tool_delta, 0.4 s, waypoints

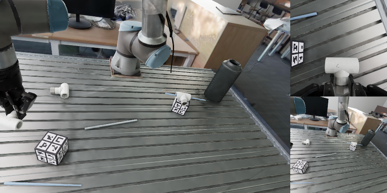R -271 445 349, 0 100 0, -99 0 17, 28. Camera 519, 15 64 75, 97 -23 0

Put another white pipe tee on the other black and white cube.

R538400467500500398472
